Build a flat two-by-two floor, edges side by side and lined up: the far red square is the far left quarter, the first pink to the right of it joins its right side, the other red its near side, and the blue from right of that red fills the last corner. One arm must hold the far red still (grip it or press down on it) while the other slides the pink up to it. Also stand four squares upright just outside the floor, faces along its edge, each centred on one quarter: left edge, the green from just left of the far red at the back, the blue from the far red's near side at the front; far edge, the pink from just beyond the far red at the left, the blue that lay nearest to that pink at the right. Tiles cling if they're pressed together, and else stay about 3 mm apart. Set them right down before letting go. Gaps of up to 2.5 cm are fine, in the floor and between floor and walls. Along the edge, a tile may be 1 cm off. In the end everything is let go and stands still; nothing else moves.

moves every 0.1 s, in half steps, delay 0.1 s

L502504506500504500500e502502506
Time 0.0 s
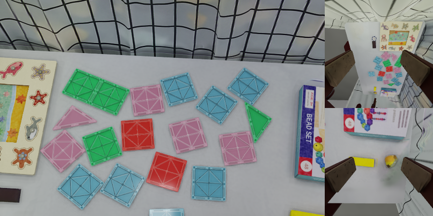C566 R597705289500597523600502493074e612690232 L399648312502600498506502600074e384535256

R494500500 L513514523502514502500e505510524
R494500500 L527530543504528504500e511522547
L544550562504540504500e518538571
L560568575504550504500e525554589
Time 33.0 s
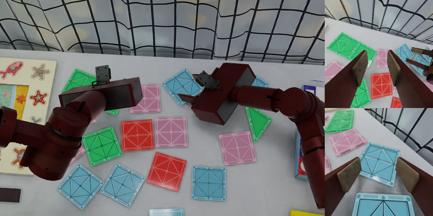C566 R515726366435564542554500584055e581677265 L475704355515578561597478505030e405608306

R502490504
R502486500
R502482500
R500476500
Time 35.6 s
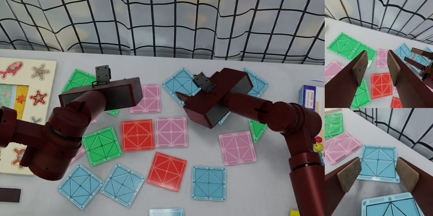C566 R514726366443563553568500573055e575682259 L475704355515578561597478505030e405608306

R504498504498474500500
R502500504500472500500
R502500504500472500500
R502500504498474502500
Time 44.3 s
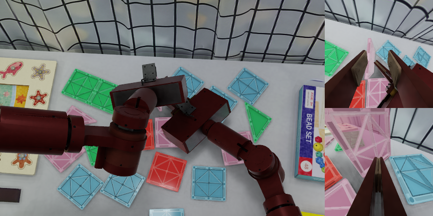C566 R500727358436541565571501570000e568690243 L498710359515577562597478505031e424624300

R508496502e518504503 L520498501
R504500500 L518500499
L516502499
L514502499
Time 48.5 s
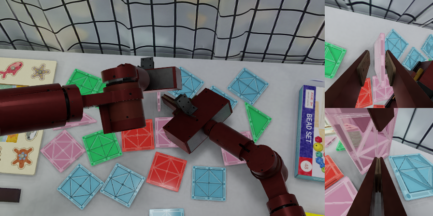C566 R501726358435541564571501571000e571690243 L496716361519590540598479499021e423624300

R518492495 L498504500500500500481
R522490495 L500496500500500500495
R522492493 L500490500500500500495
R520490501496498496500 L500482500500500500495
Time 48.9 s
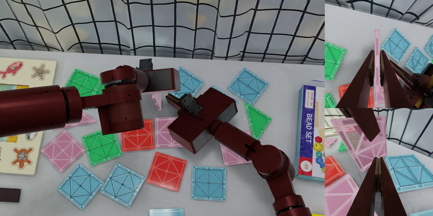C566 R504724357435541564571501571000e573691242 L495717361519590540598479499006e423625300

R517490511494496492500 L500478500
R517486517493494490540 L496486496502516502495
R517486515491494490540 L494496492504530504495
R517486515493494490535 L489498491504534504495
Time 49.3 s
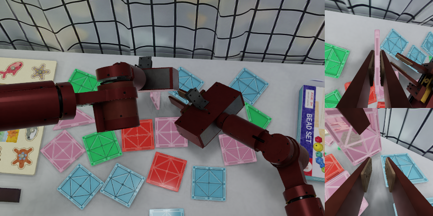C566 R507722359435547560569501573030e576689246 L495714360521590539598481491006e420622302

R517488515493494490515 L489498489504536504495
R517490515491494490500 L489498491504534504495
R517492515491492488500 L491500490502534504495
R519498517493494490500 L491500490502534504495
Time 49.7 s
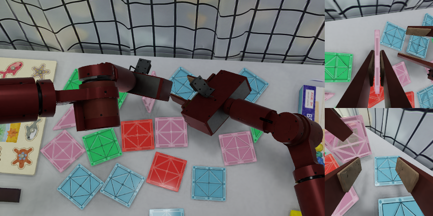C566 R511719362436555554565501576055e578685254 L492714358528589535592485465006e413620304

R519500519493494490500 L489500491504534502495
R519504517491494490500 L489500489504534502495e480482505
R517504517493494490500e490476531 L489498491502532504495e486482503
R511502509496496494500e485486515 L494498496502520502495
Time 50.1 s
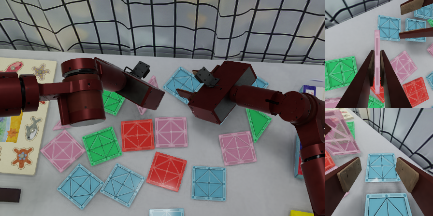C566 R515720366438562548562501579055e580681261 L491714356535589529580488441006e408618305

R500508502 L496500496502516502495
R498518498 L496500492502520502495
R500516500 L494500492500520502495
R500510500 L496500496500512502495
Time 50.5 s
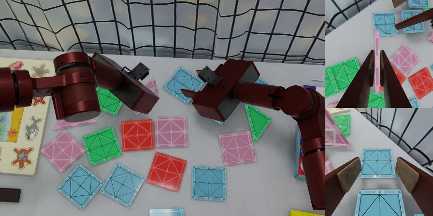C566 R517723366439565547561500579055e578679263 L489714355537589525570491429006e406617305

L496500494502518502495e498490500
L491500490504530504495e492490500
Re486502495 L494498494502520502495
Re484502495 L496500494500516502495
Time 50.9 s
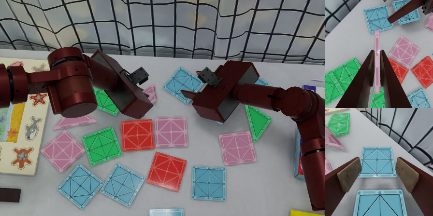C566 R517723367439564547561500579055e578679263 L488714353539590520558493419006e405616306

L494500492502522502495
L494500492502522502495
L494500492502520502495e502492500
L496500492500518502495e504488500
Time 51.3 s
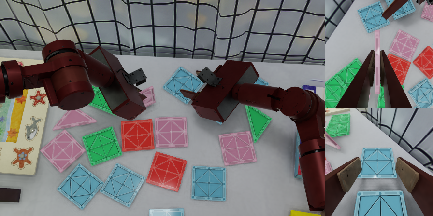C566 R516723367439564547561500579055e576679262 L487714352540590516545495411006e403617306

L496500496500516502495
L496500496502514502495
L496500494502514502495
Re486500495 L496500496500514502495
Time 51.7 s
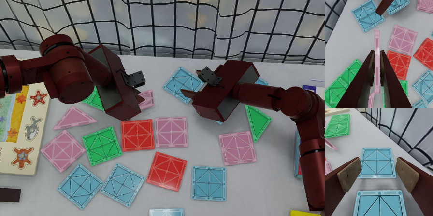C566 R517723367439564547561500579055e576679262 L486714351540591512534497406006e403617306

Re484500495 L498500494500512500495
L498500496500512500495e506488500
L496500496502512502495e510484499
L498500496502510502495
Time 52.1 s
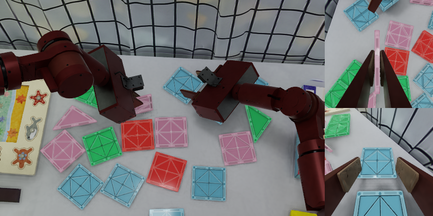C566 R516723367439564547561500579055e574679262 L485714349541591508524497403006e403617306

L498500496500510502495
L496500496500510502495
L496500496502512500495
L496500496502512500495
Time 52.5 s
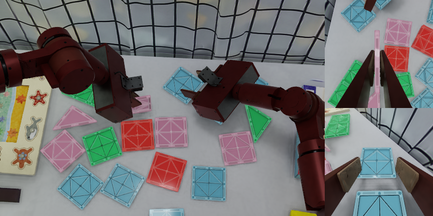C566 R517723367439564547561500579055e574679262 L485714349540591506516499401006e403616306

L496500496500510502495e508492500
Re488500497 L498500496500510502495e512490499
Re486500497 L500500498500508500495
hold
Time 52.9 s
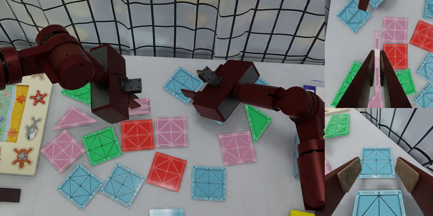C566 R517723367439564547561500579055e573679262 L484714348540592503508500400006e404616306

hold
hold
hold
L502508498
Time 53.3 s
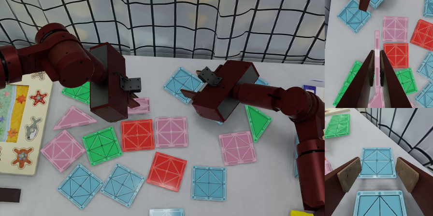C566 R517723367439564547561500579055e573679261 L484714348540592503508500400006e404616306

L504514498
L502514498
L500512500
L500508500
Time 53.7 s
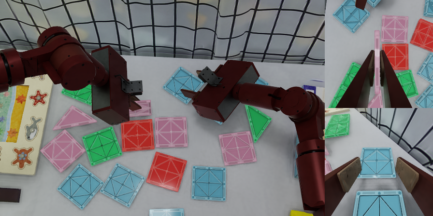C566 R517723367439564547561500579055e572679261 L485716348540591502508499400006e404618306

L500506500
L500504500
L500506500e506494500
L500504500e508494500
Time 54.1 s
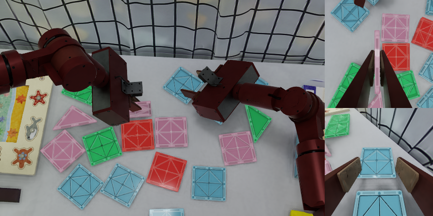C566 R517723367439564547561500579055e572679261 L485717348540591502508499400006e405619305

L500502502
L500502500500498500522
L500502500500498500522
L500502500500500500509
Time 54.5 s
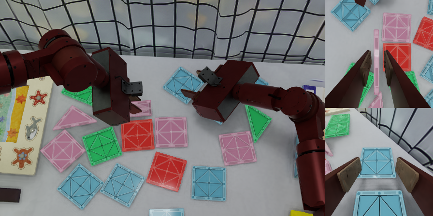C566 R517723367439564547561500579055e572679261 L485718348541591503509499400023e406618305

hold
hold
hold
L500490500
L500480500
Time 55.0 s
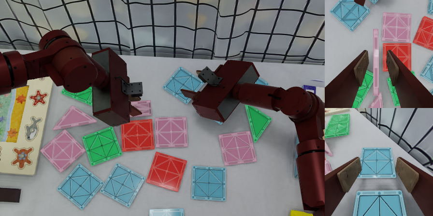C566 R517723367439564547561500579055e572679261 L485718348540591503508499400027e406618305

L500474502
L500474502
L500476500
L500476500
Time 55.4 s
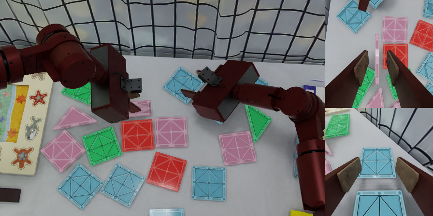C566 R517723367439564547561500579055e572679261 L484713348540592503508500400027e405614306

L500476500
L500476502
L500486502
L500494500
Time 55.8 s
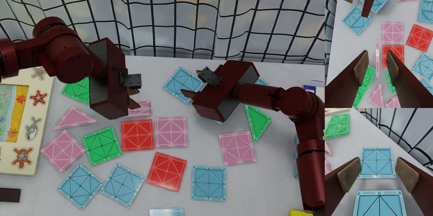C566 R517723367439564547561500579055e572679261 L484709348540592503508500400027e404611306

hold
hold
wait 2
R496506498
R492510496500498500500
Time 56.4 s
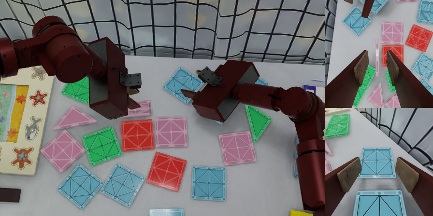C566 R516723367439564547561500579055e572679261 L484708348540592503508500400027e404611306

R494510496
R498510498
R500508500
R500508500
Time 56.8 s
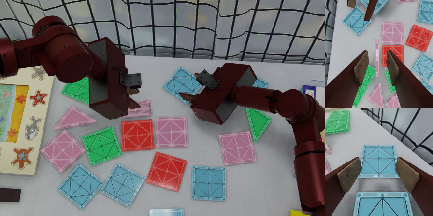C566 R516726366439565546560500580055e572679261 L484708348540592503508500400027e404611306

R500508500
R500508500
R498506498
R496502496
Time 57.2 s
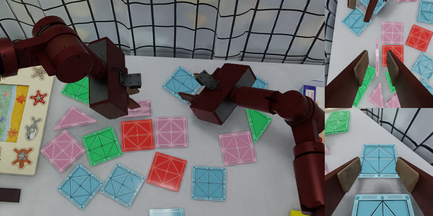C566 R515726366438564547561500579055e572679261 L484708348540592503508500400027e404611306

R494502492
R491502488
R489504487
R489504487e483508485
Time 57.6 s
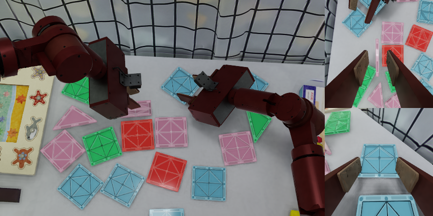C566 R514726365439563547561500579055e571679260 L484708348540592503508500400027e404611306

R489502489e483506485
R487502487
R489502487
R489502489500502500500
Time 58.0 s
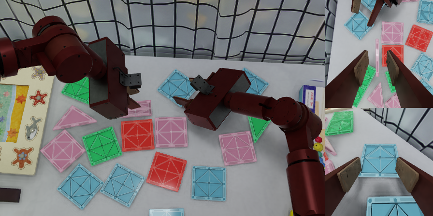C566 R512726363439563547561500579055e568681258 L484708348540592503508500400027e404611306

R494502492
R494504492
R493504490
R493502490
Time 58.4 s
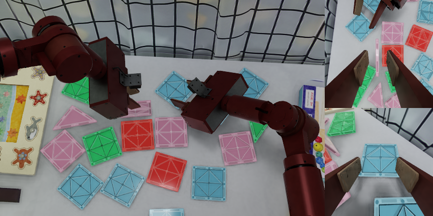C566 R510726362439563548562500579055e567682256 L484708348540592503508500400027e404611306

R496496494
R498490496
R500482498
R500476500
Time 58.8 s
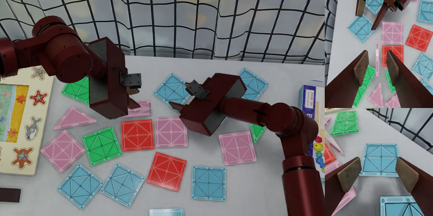C566 R510726360439564547561501579055e567682255 L484708348540592503508500400027e404611306

R500484500
R500496500
hold
hold
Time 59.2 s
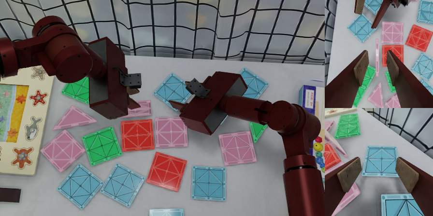C566 R510724360439564547561501579055e567683254 L484708348540592503508500400027e404610306

R506492498506502508500 L501496512500492498500
R510486497513502517500 L501492522502484496500
R514488495515504519460 L504492526502482494500
R516486495515504519460 L504492526500484494500
R512494493515504521469 L506500526500484496500
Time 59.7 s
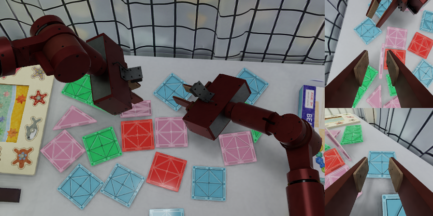C566 R510721359433552553562500579025e567686249 L485707352543590507519499402027e404610306

R512502495513504521481 L507504526502482496500
R506516498507502512500 L511510521502482494500
R502524500 L513514519500482494500
R500516500 L509510510500490496500
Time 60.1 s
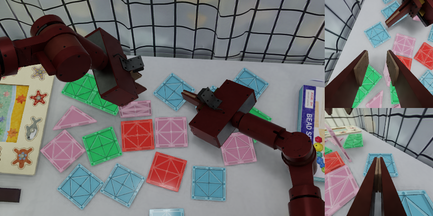C566 R512721358429540558563500578000e568688244 L487707357545588514532498405027e405610306

R500504500 L509510512500492498500
Re512502501 L511512519502486496500
Re512504501 L513516517502482494500
L513516517500482494500
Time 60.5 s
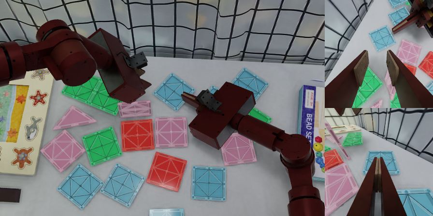C566 R512723358429540558563500577000e568688244 L489710361546587519542498409027e408613305

L513514517500484494500e508526498
L513514519502484496500e508526498
L513516517502482496500
L513516517500482494500
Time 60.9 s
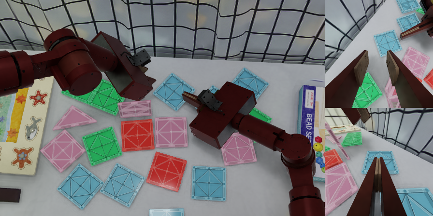C566 R512723358429540558563500577000e569689244 L492713365547585525553496416027e410617305

L511516519500484494500
L513516517500484496500
L509510510500490498500
L508508508502492498500e500522498
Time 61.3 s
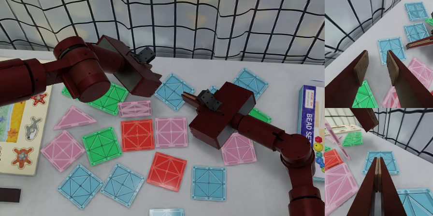C566 R512723358429540558563500577000e569689244 L495716368546583530563493423027e414620303

L509510512502488496500e500528498
L507512512500490496500
L507510510500490496500
L509510510500490498500
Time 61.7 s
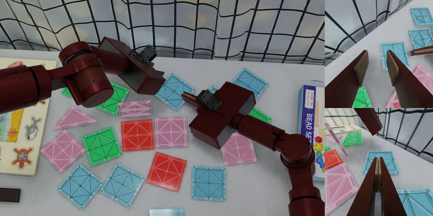C566 R512723358429540558563500577000e569689244 L496717371546582535569492428027e415624303

L507508510502492498500
L506508508500492498500
L504508506500494498500e498526496
Re512502501 L504510504500494498500e494528496
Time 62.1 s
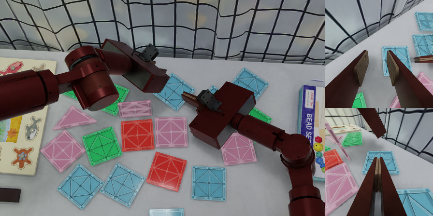C566 R512723358429540558563500577000e569689244 L497719373545581538573491433028e418627302

Re512502501 L500510504500494498500
L502508502500494498500
L502508502500494498500
L502506502
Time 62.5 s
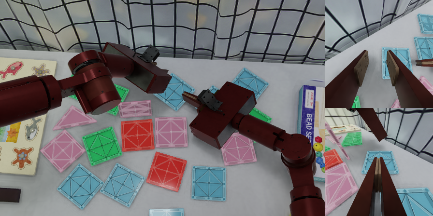C566 R513723358429540558563500577000e570689244 L498721373545580540576489436028e417631301

L502504502e494520498
L500504500e492522498
L498508500
L500506500
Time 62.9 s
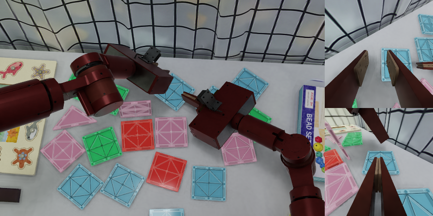C566 R512723358429540558563500577000e570689244 L498722374545580540577489437028e417633300

L500506500
L500504500
L500504498
L500506500
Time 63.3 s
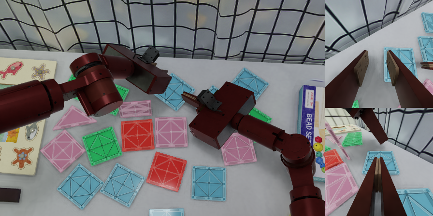C566 R512723358429540558563500577000e571689244 L498723374544580541577490437028e417635300

L500506500
L500506500
L500504500
L500504500
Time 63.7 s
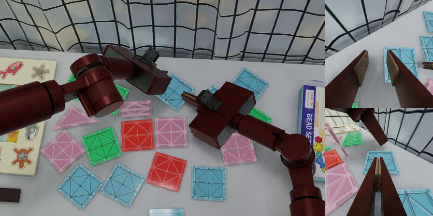C566 R512723358429540558563500577000e571689244 L498724374544580541577490437028e418636300

L500504500e496512498
L500504498e496512498
hold
hold
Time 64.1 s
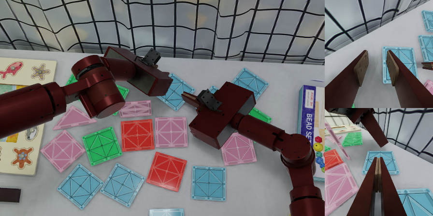C566 R512723358429540558563500577000e571689244 L498724374545580540577489437028e418637299

hold
hold
R504504502 L500504500500500500473
R510508503 L502508500500502500473
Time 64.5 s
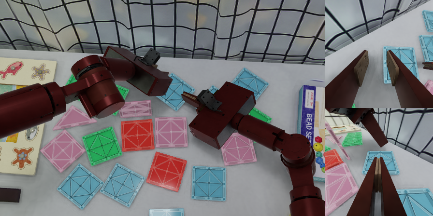C566 R512723358429540558563500577000e571689244 L498724374545580540577489437016e418638299

R508512502 L500514500
R502514500 L500516498
R500512500 L502514498
R500508500 L500510500
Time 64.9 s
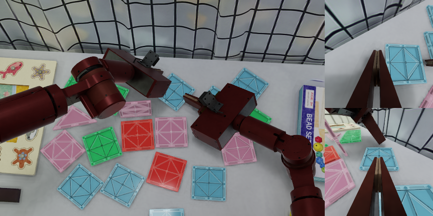C566 R513725358429541558563500578000e571689245 L498727374544580540576490436000e418640298

R500506500 L500508500
R500504500 L500504500
R498502502 L502504498
R496500502 L504502498
